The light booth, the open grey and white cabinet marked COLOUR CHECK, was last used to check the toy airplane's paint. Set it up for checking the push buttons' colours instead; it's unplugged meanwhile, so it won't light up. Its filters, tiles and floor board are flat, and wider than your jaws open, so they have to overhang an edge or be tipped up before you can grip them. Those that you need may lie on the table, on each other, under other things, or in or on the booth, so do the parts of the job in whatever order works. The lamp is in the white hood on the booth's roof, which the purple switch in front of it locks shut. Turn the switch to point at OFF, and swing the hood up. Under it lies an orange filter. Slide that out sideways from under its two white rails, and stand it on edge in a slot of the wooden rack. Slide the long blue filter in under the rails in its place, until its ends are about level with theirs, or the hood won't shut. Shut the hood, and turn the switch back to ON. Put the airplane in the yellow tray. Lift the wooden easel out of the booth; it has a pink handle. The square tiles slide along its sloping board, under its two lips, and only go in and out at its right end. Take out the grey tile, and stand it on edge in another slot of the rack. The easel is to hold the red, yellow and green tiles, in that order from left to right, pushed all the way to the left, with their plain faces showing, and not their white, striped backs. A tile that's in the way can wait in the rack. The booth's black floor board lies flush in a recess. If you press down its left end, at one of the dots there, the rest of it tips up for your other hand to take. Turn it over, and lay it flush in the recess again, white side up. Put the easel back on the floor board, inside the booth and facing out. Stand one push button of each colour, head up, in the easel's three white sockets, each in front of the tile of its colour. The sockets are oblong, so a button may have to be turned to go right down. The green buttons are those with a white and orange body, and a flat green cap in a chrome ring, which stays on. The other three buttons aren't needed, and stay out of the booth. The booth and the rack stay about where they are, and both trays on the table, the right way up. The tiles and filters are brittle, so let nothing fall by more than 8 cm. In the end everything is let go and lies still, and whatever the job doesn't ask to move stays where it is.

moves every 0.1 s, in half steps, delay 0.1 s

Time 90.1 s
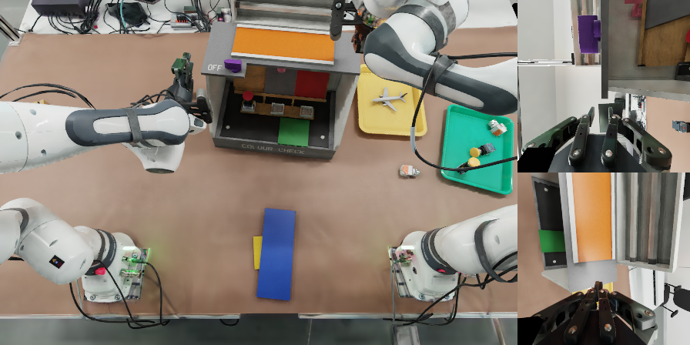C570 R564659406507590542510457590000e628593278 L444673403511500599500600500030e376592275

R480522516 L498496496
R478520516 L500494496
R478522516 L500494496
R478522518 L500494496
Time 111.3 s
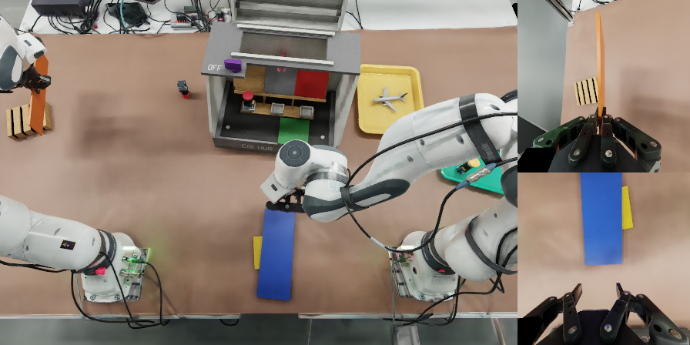C570 R519748317501600500400501509069e605602299 L300711401465593509593534515005e364597298

R486536499 L402510541491476483495
R484516503 L404514542491476483495
R483504507 L406516542491476483495
R481500508 L422524545493480485495
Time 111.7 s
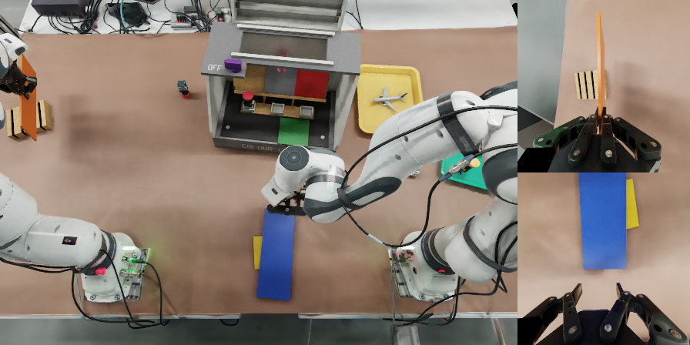C570 R519752316501600499400501509069e602605302 L285718399474596494592527529005e362604312

R483500509 L437528551495486488495
R486502505 L461518553501494492495
R490504503 L479516552505500494495
R496506500 L491510551506502497495
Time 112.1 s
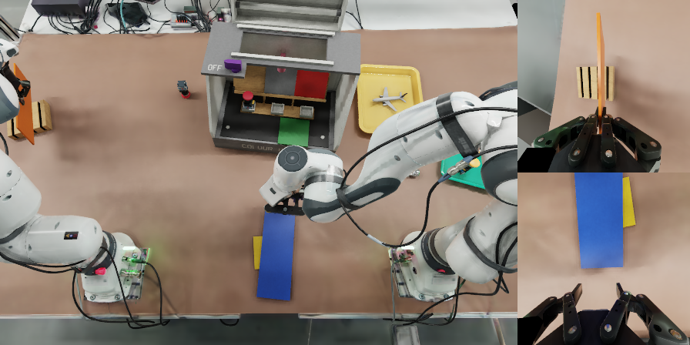C570 R517752317500600500400500510069e602605302 L279726399477597488591525533005e359610320

R498506500 L498504548508504497495
R500504500 L496496548510504497495
L494492548512504497495
L492492549512504497495
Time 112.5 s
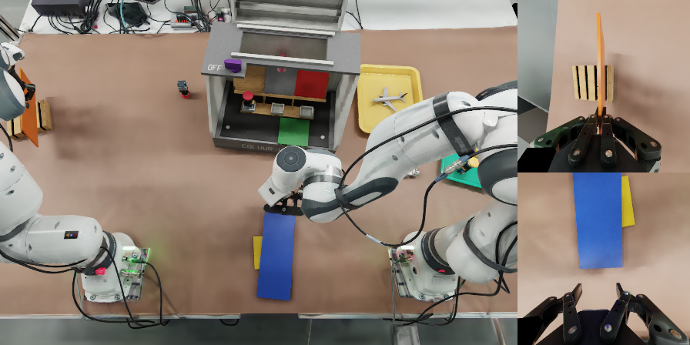C570 R517753317500600500400500510069e601606302 L280730399478597486591525533005e359612323

L492492549512504497495
L492494549512504499495
L490494549514504499495
L492494549514504499495
